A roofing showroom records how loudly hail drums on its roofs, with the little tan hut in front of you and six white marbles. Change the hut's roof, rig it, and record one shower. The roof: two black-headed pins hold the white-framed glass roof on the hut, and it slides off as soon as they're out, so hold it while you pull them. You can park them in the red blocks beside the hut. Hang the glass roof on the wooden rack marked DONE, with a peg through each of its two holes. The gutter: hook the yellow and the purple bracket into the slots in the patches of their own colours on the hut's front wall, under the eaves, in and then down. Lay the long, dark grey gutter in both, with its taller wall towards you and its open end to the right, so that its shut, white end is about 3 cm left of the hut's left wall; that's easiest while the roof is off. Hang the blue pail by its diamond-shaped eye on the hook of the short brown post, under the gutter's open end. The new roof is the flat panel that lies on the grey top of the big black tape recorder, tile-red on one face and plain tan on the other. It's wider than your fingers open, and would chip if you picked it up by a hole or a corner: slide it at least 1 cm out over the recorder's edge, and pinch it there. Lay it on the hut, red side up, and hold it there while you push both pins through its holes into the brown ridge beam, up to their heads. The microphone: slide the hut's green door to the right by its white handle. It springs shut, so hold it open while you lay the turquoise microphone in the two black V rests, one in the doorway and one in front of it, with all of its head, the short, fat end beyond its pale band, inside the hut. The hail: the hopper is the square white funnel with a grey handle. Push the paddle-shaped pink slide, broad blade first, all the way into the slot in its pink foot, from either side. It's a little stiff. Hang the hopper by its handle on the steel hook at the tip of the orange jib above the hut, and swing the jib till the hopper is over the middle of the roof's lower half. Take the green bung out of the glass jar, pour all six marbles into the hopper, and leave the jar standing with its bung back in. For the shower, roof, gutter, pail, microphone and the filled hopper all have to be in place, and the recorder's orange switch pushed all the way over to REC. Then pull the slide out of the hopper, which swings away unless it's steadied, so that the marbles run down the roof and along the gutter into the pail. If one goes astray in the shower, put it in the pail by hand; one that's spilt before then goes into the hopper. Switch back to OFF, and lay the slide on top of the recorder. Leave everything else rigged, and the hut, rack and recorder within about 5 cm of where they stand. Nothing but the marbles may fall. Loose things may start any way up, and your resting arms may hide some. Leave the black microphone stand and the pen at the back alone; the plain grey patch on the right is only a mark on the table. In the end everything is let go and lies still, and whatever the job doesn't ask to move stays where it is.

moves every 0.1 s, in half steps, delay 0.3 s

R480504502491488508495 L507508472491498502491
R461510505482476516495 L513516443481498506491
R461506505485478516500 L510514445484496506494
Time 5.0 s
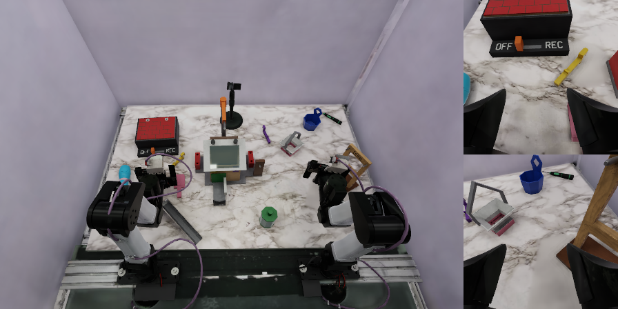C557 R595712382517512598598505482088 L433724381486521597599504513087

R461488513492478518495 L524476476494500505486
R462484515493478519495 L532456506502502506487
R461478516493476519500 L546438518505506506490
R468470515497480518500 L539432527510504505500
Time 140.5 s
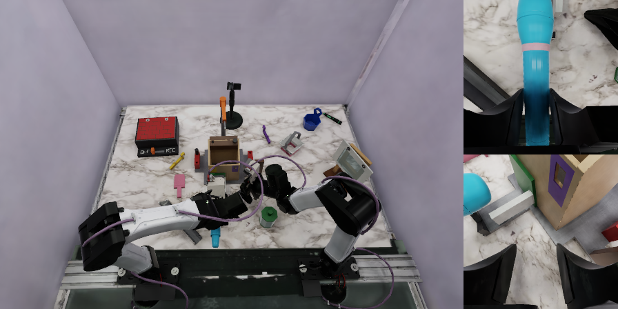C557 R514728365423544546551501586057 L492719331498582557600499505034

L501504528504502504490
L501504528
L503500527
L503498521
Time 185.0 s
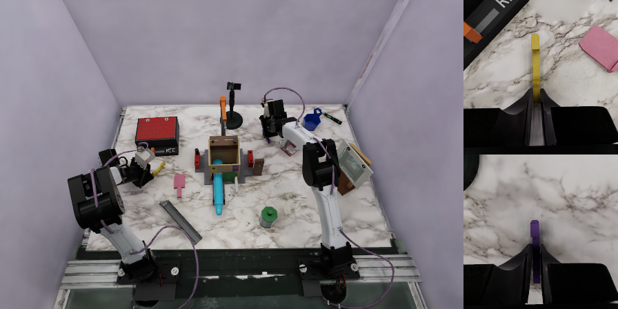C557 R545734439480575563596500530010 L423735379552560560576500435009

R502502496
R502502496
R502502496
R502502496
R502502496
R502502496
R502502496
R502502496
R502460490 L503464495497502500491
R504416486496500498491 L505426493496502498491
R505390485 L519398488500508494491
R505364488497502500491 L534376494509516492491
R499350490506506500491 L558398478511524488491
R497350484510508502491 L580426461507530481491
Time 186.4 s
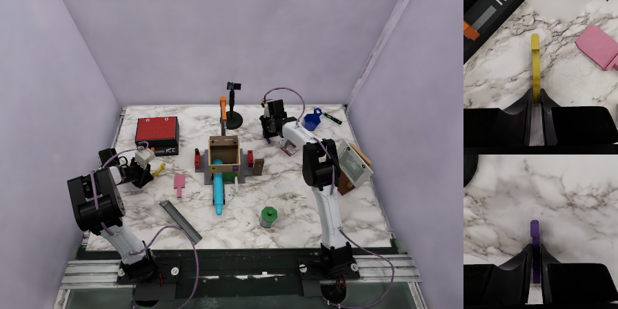C557 R545734437481578560596500530010 L423730378551563559576498435009

R494358478510510502491 L593446448504534475491
R493380483510508502491 L579460454503528476491
R488396465507510502491 L582456451506528476491
R486408448506512500491 L584448456509530476491
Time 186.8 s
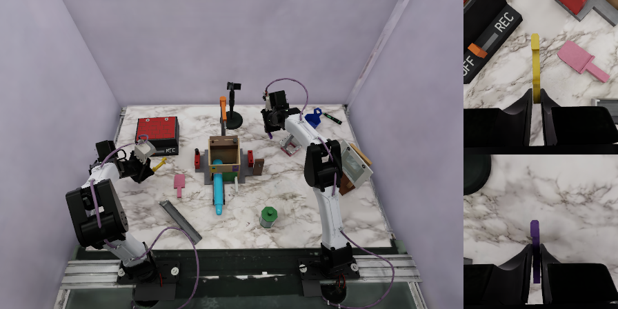C557 R545722436482578560596500528010 L429719376556560557572500430009

R483410430503514500491 L592436453511532477491
R485420438503512500491 L577442464510528478491
R478410426504512499491 L588432457513532475491
R476406409504516499491 L601424454514536474491
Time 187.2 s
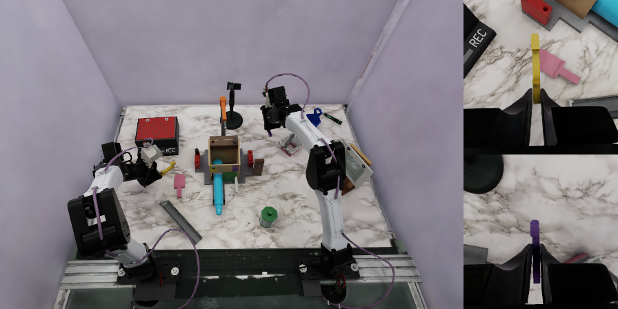C557 R543713431484578561597500525010 L438715369565557551564497423009

R477410395503516497491 L606420451517538474491
R472406399504516499491 L601418454516536475491
R479412412506516500491 L588426457513532475491
R495436440504516499491 L564448467504524478491
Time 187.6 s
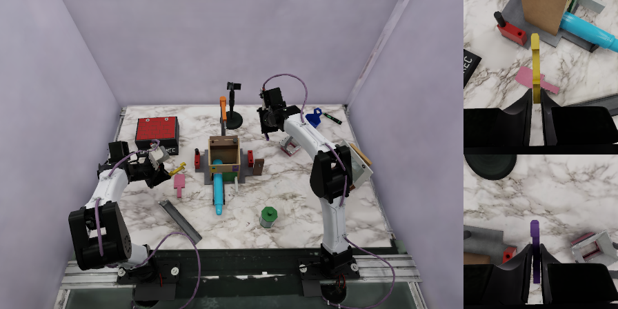C557 R538705419486578561598500522010 L450708365574551545553499415010

R501452435501516499491 L554460471500520479491
R497456428500516497491 L546468473497516481491
R490452413502516496491 L547470472497518484491
R490446431504514499491 L540470476500516484491
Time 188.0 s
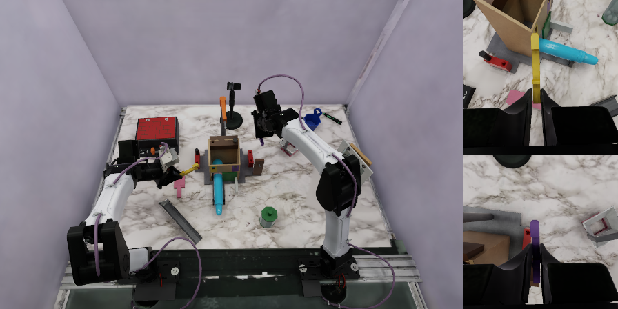C557 R532695407487577563598501519010 L461700360581544538541504409010

R490446431507514499491 L528474480498512486491
R496450432507518499491 L519476486498508486491
R494458417503520497491 L516478488498508486491
R496462432503516497491 L516478488499508487491
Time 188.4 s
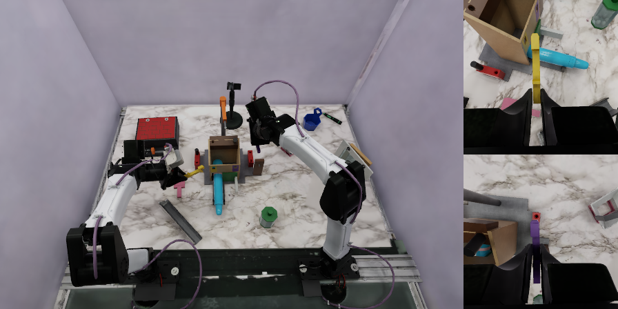C557 R527691396489577563599501516010 L466698358584543533536503407010

R493464432504516499491 L516478488499508487491
R497470430506518498491 L516478488499508487491
R492474419507518499491 L515478490499508487491
R496472435507514499491 L515478490499508487491
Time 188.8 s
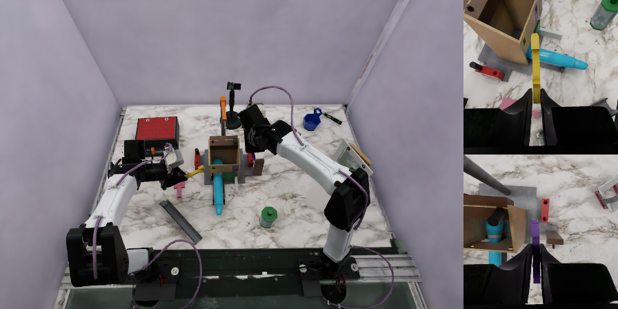C557 R523689386491577564599501513010 L466698358584543533536502407010

R494480439507516502491 L515478490499508487491
R494486444508518503491 L515478490499508487491
R486498435508518503491 L515478490499508487491
R488494447508514501491 L513478491501506489491
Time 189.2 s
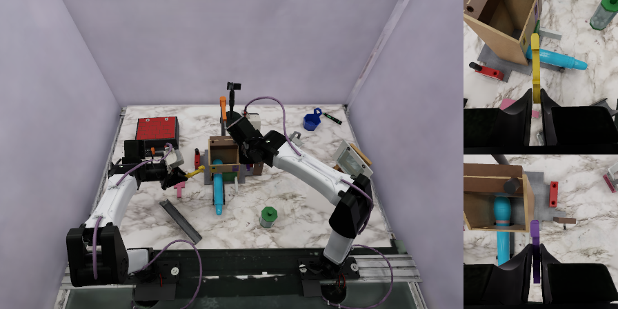C557 R518688375492576564599501511010 L466698358584543533536502407010

R484504458510512505491 L510480494502506490491
R485516471512514508491 L506484498502504493491
R475530469514512509491 L504488499
R473512478515510511491 L503490500
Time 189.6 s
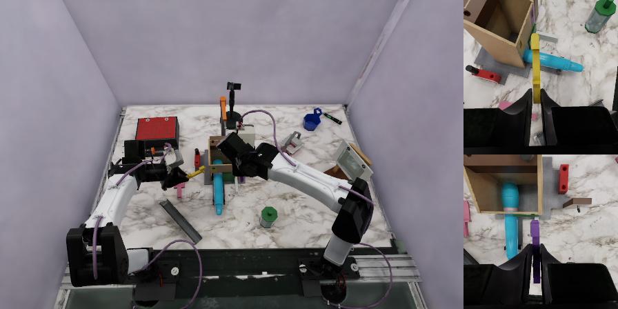C557 R512691365493576565600503508010 L467697357586541531534500406010

R476516491514508509491 L501490501
R488524505511508506491 L500490503
R497538505508506501491 L500490503
R497538503507504499491 L500490503
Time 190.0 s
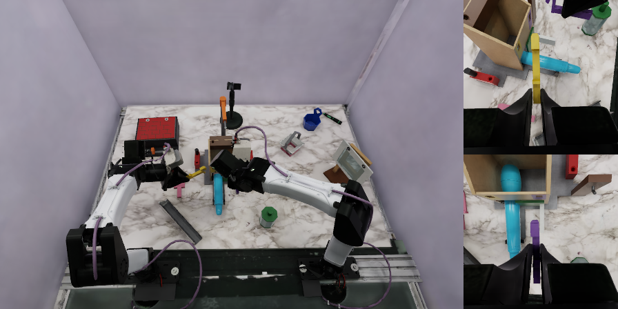C557 R509699358493575565600504507010 L468697356587539530533499406010

R493528504509504498491 L501490504
R496522514507504496491 L501490504
R500518521506504495491 L500492506
R507516526505506493491 L500492506
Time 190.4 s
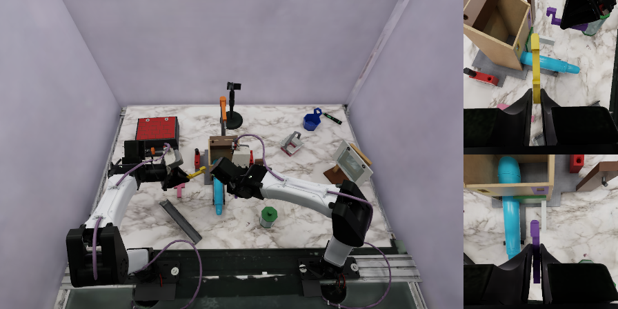C557 R508706357492575566600505506010 L468697356587539530533499406009

R511514528505506490491 L500492506
R513514526504504489491 L500492506
R517514528504504489491 L500492506
R518510529504504489491 L500492506
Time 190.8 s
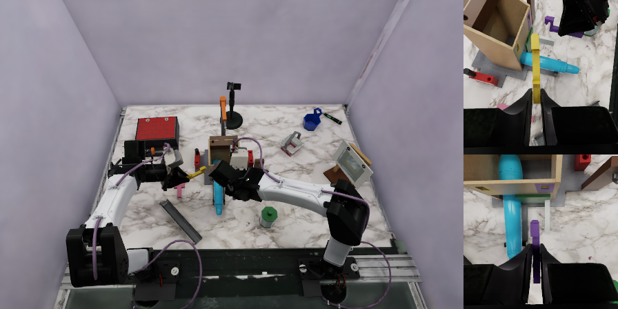C557 R507709357492575566600505506010 L468697356587539530533498406009

R515506526504502489491 L500492506
R514504522503502492491 L500492506
R512502519503502492491 L498494504
R510498518505502493491
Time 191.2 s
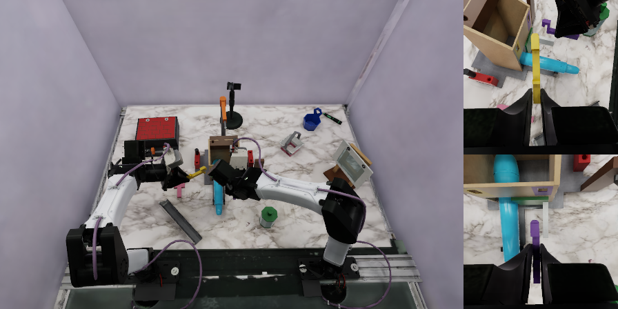C557 R508711359494575565600504505010 L468696356587539530533498406009

R510498515503502492491
R510498515503502492491
R510498515503502492491
R510498515503502492491
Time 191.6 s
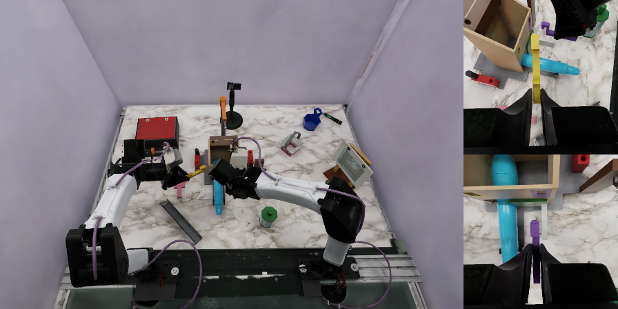C557 R508712360494575565600503505010 L468695357588538530533499405009

R510498515503502492491
R510496515503502495491
R508492512504502496491
R505488509
R502488506
R501488504
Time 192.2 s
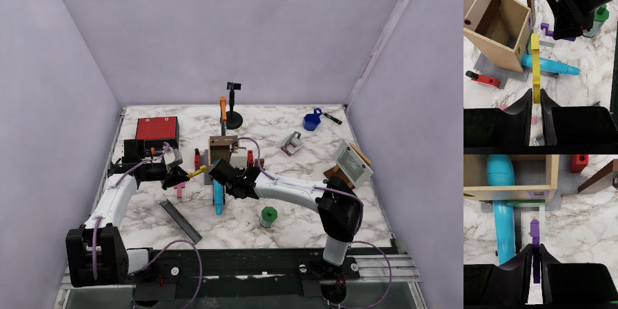C557 R509713361496576565600501505010 L468695357588538530532500405009

R500488506
R500488506
R500488506
R500488506
R500488506
R501488504
R500490503
R500492503
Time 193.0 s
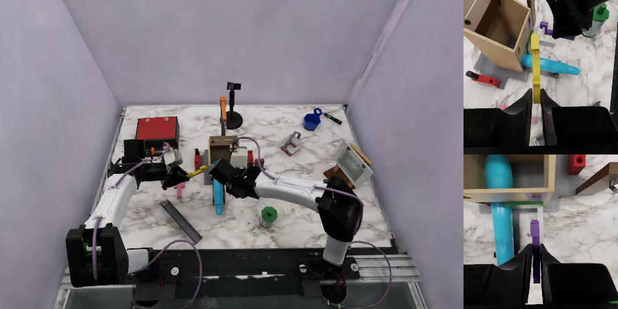C557 R509713361497575566600500505010 L468695357588538530532500405009

R500494500
R500494500
R500494500
R500494500
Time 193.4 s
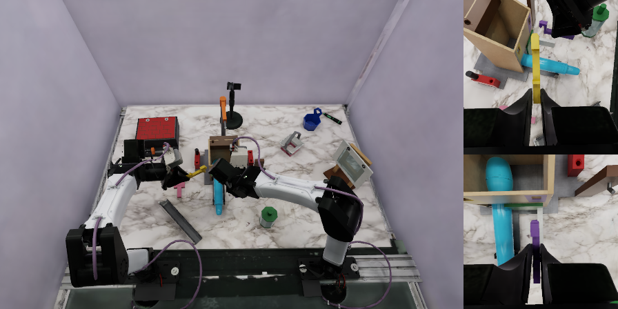C557 R509713361497575566600500505010 L468695356588538530532500405009

R501496510
R503496516499500499491
R503498521
R500502516
R499510511
R498512510
R496508514
R496506514
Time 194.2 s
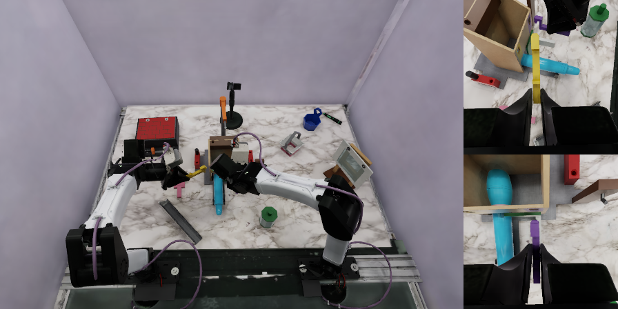C557 R510711365498574567600500504010 L468695356588538530532500405009

R494506508
R492508499
R490508498
R489508496
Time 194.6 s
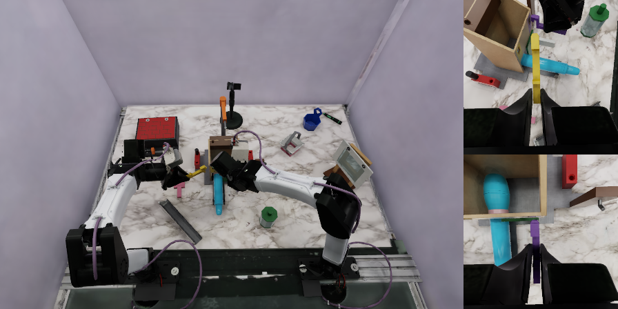C557 R511711367499574567600498503010 L468695356588538530532500405009

R489508496
R489508496
R490508495
R490508495
R490508495
R490508495
R490508495
R490508495
R492506497
R493504498
R494500500
R494498500
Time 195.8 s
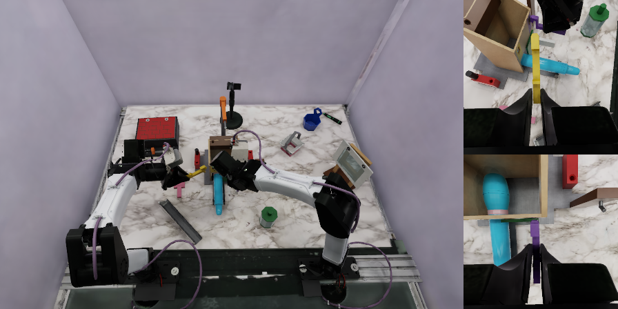C557 R510712367499575567600498504010 L468695356588538530532500405009

R496498501
R496498501
R496498501
R496498501
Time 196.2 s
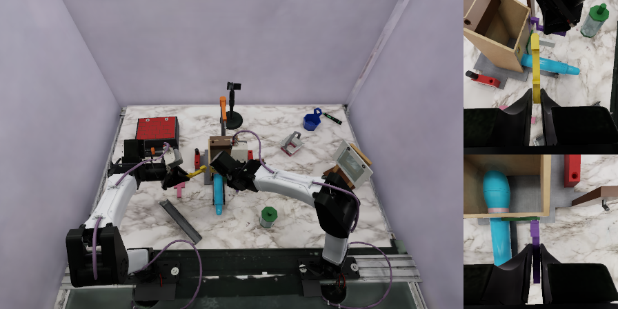C557 R510713367498575566600498504010 L468695356588538530532500405009

R496498501
R496498501
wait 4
R500500506
R499500511
R499500517
R502500520
R503500521
R500498521
R499496517
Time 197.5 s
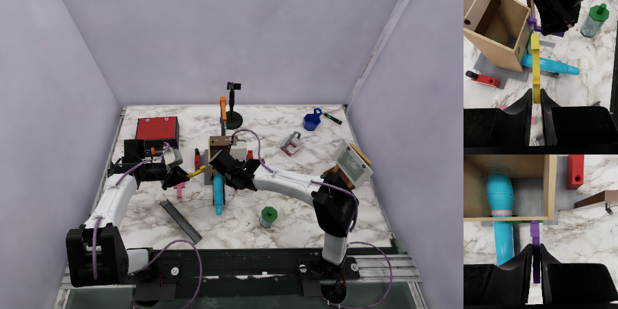C557 R509713368498575566600499505010 L468695356588538530532500405009

R501498510
R501498504
hold
hold
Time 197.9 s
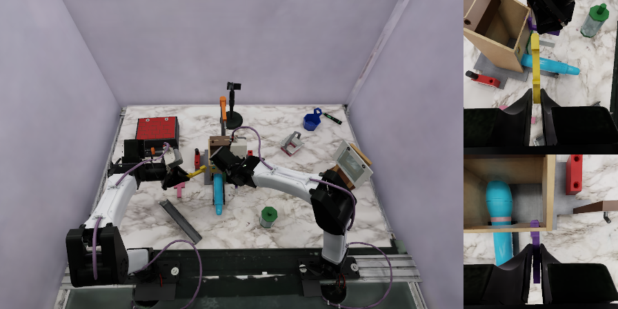C557 R509713371498575566600499504010 L468695356588538530532500405009

R501506501
R500512500499500499491
R500512500
R501518499497500497491
R501522499496500496491
R501520499
R501514499
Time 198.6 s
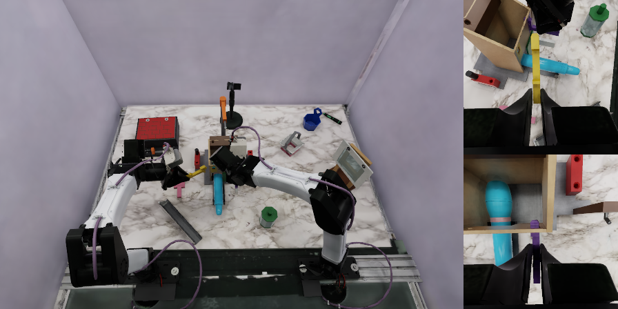C557 R509713371498575566600498505010 L468695356588538530532500405009

R501506499
R501506499
R501506499
R501506499
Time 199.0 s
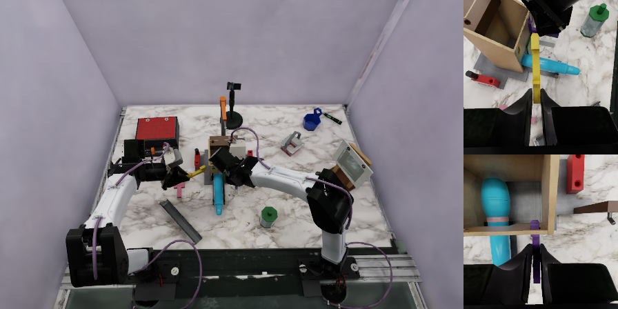C557 R509715371499576565600497505010 L468695356588538530532500405009

R501506499
R500506497
R501506499
R501506499
R501506499
R501506499
R501506499
R501506499
R501506499
R501506499
R501506499
R500504497
R500504497499500499514 L501500513500482503491
R500504497499500499511 L501502526500466506491
R500504497499500499530 L506506522498456507491
R503496497501500499519 L509502516498454507491
R514468480501504499518 L508502515497454505491
R525448459502506496505 L503504516497452505491
R523430448502504496500 L502508514496452504491
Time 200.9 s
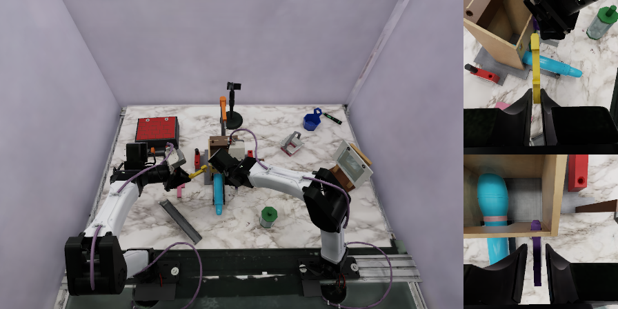C557 R509718371500577564600496505032 L469697356583541537542498409009

R519410440506502498500 L502508511496452504491
R505404437511486504500 L501506513498452504491
R498406438514472509500 L501504513498452504491
R502414448518460514500 L499504514500452503491
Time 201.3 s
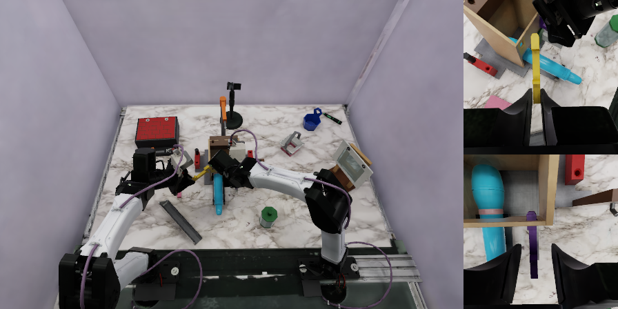C557 R510716367502579562600494505043 L472699355575545548556495417010

R503428455518452514500 L498504515500450503491
R499442472519446515500 L498504515501450501491
R493450483519442518500 L498502515501450501491
R495462491520440520500 L498502515501450501491
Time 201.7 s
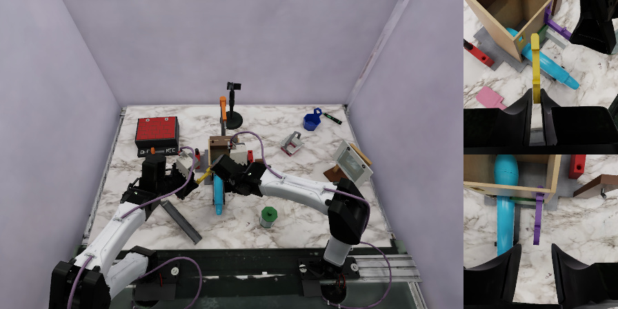C557 R510706358491576564598497517043 L475701353565550557568494427009

R497466497521440521500 L498502515500450503491
R498468504523440523500 L499498514500450503491
R493470504523438523500 L499496514498450504491
R490472504524436524500 L500494516499450501491
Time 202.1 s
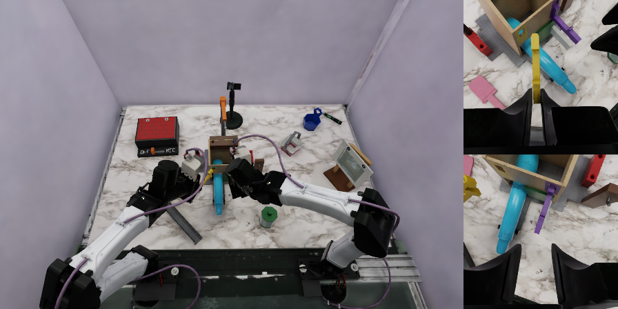C557 R512703355470572563591502542043 L478704351554555564579493439009

R490474504524436524500 L502486517501450501491
R494476502524436524500 L505480517504450499491
R493474501524436524500 L506480516504450499491
R492480499521434524500 L505484514504450499491
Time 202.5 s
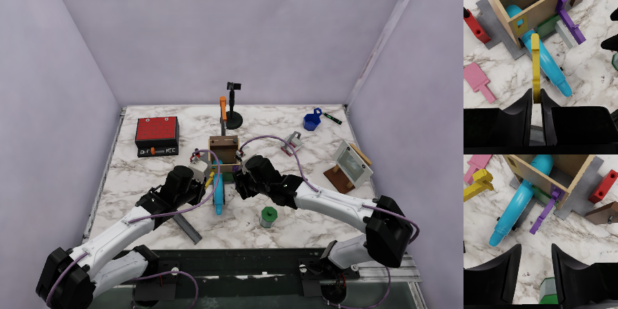C557 R514705356450566556577505563043 L481707349542561568587494452009

R492490497520434522500 L503488513503450500491
R493492495520434522500 L503488513503450500491
R495498491519434521500 L502488511504450502491
R495490491520436522500 L504490510504452502491
